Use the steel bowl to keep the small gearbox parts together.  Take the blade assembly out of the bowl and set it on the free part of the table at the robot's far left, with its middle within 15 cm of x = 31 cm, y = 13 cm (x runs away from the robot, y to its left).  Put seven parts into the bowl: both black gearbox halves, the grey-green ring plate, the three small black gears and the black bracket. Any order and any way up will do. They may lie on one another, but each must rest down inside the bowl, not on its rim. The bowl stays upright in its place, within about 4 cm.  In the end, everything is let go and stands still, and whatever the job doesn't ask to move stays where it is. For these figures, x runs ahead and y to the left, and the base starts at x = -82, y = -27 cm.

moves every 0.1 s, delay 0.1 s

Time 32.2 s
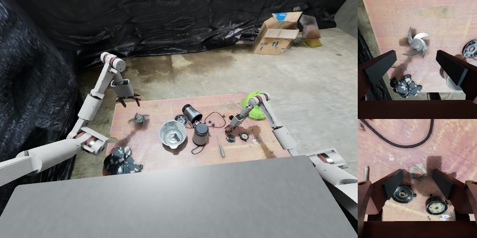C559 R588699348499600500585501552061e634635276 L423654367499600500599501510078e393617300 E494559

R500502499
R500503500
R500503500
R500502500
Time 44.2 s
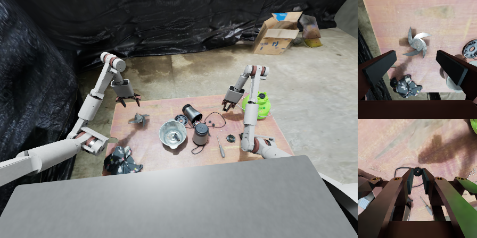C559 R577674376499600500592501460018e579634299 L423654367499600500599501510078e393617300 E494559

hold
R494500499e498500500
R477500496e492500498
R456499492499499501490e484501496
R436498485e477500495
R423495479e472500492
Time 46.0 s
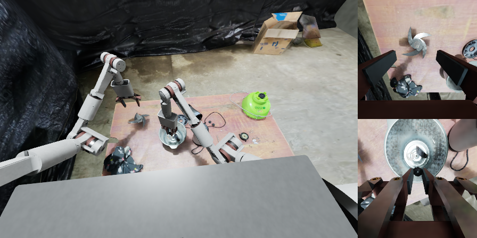C559 R484661324500600499592500460018e543630284 L423654367499600500599501510078e393617299 E494559

R500500500
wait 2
R499509501e503503497
R497534503e509510490
R498561503e515517482
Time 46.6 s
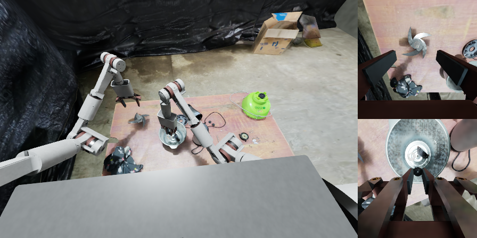C559 R482667325499600500592501460018e544631282 L423654367499600500599501510078e393617299 E494559

R501576499e519520478
R504572494e518518478
R505547494e512512485
R504520495e506505493
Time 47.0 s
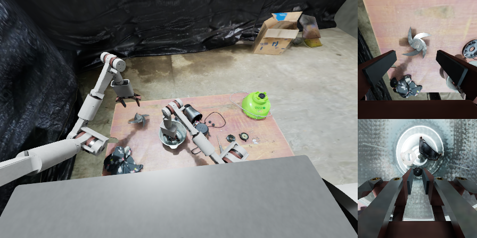C559 R483694324499600499591500460018e550637276 L423654367499600500599501510078e393617299 E494559

R501504498
hold
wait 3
R500500500500500500514
R500500500500500500509
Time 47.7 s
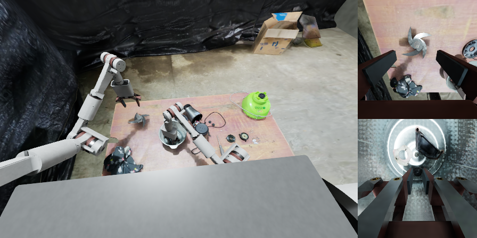C559 R483695324500600499591500460019e551638274 L423654367499600500599501510078e393617299 E494559

R500500500500500500507
hold
hold
hold
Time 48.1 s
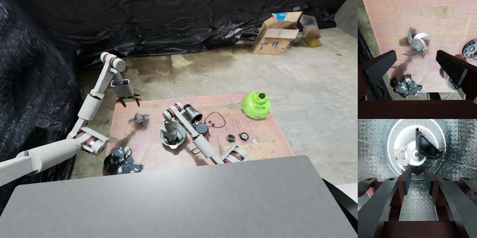C559 R483695324500600499591500460027e550637275 L423654367499600500599501510078e393617299 E494559

R500485499
R500470500
R499464502
R499461501e501492523
R498460501501500501517e502490527
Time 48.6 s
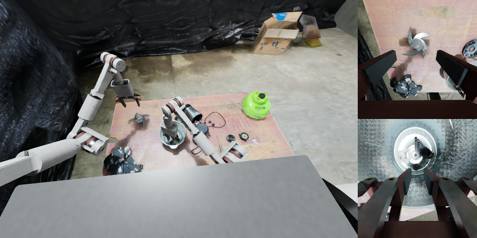C559 R484683323500600498592499460027e549636278 L423654367499600500599501510078e393617299 E494559

R500460504501500500517
R510455508501492500511
R518450513501484501500
R527455519501483501500e520484543
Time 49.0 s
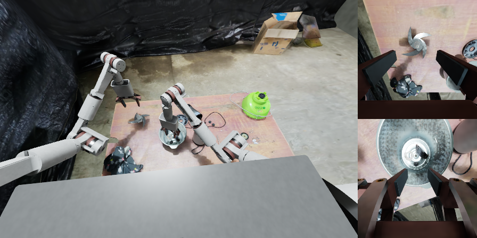C559 R488662325500600499596500472042e551630291 L423654367499600500599501510078e393617299 E494559

R534460523501484500500e527483545
R540464528501483499500
R540466527501483500500
R540467526501484500500
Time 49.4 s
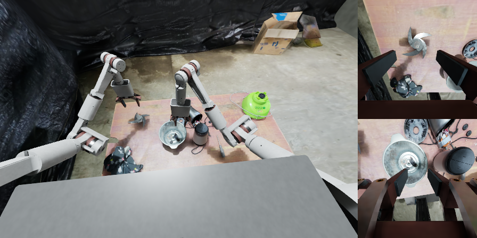C559 R503646335500600499600500499042e561623308 L423654367499600500599501510078e393617299 E494559

R540468526500484500500
R540468526500484500500
R541467526501484500500
R524480516501491500500
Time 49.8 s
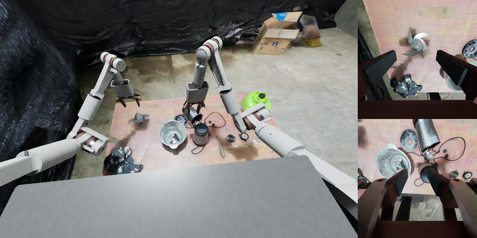C559 R518634344500600499598500522042e570617318 L423654367499600500599501510078e393617299 E494559

R506495505
hold
hold
R501502502500499500500e502501500
R503509505500496501500e507504498
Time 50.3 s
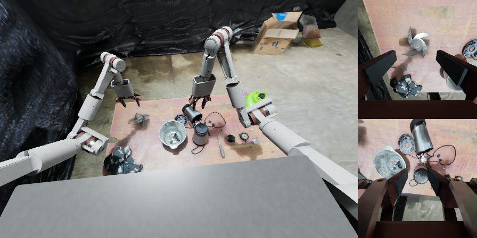C559 R522630348499600500596501526042e575614322 L423654367499600500599501510078e393617299 E494559

R505518509500493501500e513508496
R509527513499491500500e518510494
R513535515499488500500e522512493
R516541517499486501500e527514490
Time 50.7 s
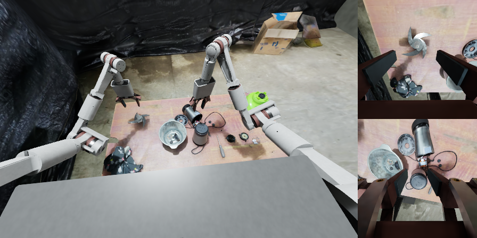C559 R525641353498600500591502541042e581618319 L423654367499600500599501510078e393617299 E494559

R521545517499485500500e529515488
R525548516500484500500e531514487
R528551515500484500500e532514485
R532552513500484499500e532513484
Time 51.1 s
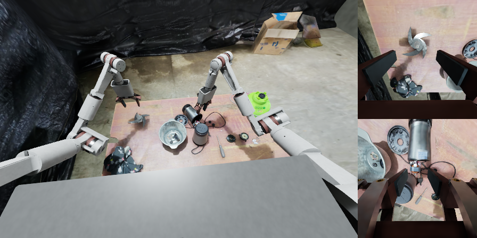C559 R534661361497600499578503563042e594624314 L423654367499600500599501510078e393617299 E494559

R533550510500484499500e531511484
R532545508500486499500e528509484
R531540505500488498500e524508486
R527533503500490499500e520506488
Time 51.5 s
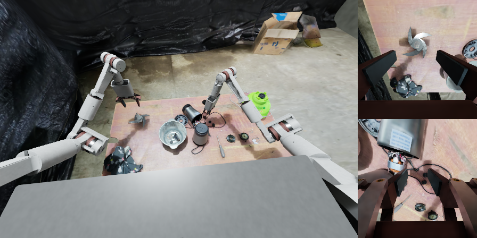C559 R545679365498600500563502577042e604627309 L423654367499600500599501510078e393617300 E494559

R522526502500492499500e516504490
R513515501500496499500e509502494
R505505500e503501498
hold
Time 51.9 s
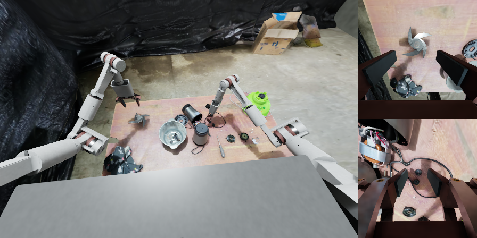C559 R553688366499600500556501583042e610630305 L423654367499600500599501510078e393617299 E494559

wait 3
R502510499500502500500e501503496
R506527497500507500500e502509487
R508531494500508500500e502510485
R504516495499504500500e502505492
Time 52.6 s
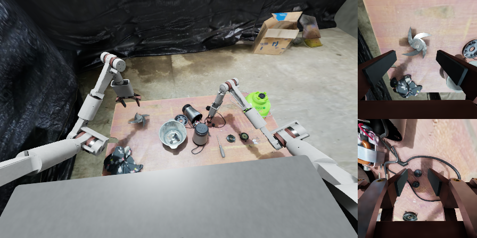C559 R554696365499600500561501579042e611631302 L423654367499600500599501510078e393617300 E494559

R501503498
hold
hold
hold
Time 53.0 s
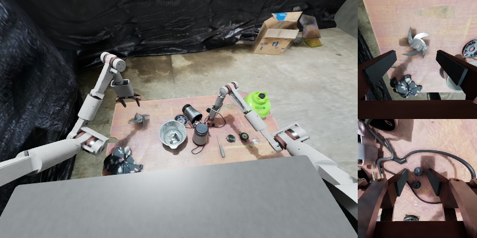C559 R555698364500600499562501579042e611632301 L423654367499600500599501510078e393617300 E494559

R500500500500500500460
R500500500500500500460
R500501500500500500471
R500500500500500500483
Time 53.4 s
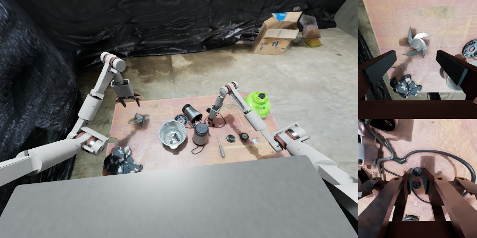C559 R555698364500600499562501579018e611632301 L423654367499600500599501510078e393617300 E494559

R500500500500500500483
R500500500500500500483
R500488500
R500475500
R499468502
R499467502
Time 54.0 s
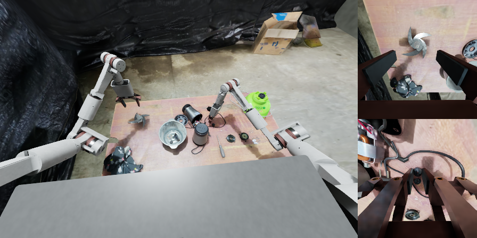C559 R555689364500600498562501579018e611630303 L423654367499600500599501510078e393617300 E494559

R500467501
R500466501
R490460496
R480451490
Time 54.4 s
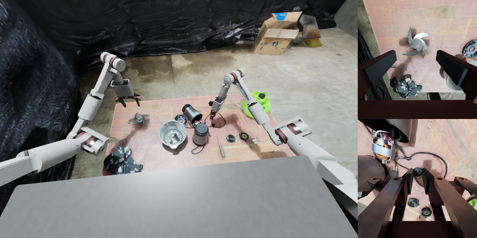C559 R555674363500600498563501578018e609627308 L423654367499600500599501510078e393617300 E494559

R471455485
R464459482
R460463479
R458465478
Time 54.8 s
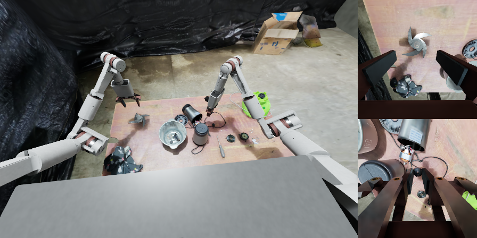C559 R541656355500600498563501578018e600624314 L423654367499600500599501510078e393617299 E494559

R475481488
R492495498
R500500500
hold
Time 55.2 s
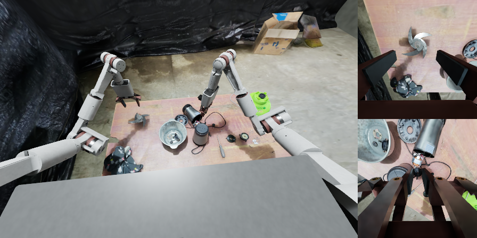C559 R534650352499600499562501579018e592622316 L423654367499600500599501510078e393617300 E494559

hold
R487508494e490505495
R454525478500501499490e463515483
R420539457e436523467
R404539441e424523455
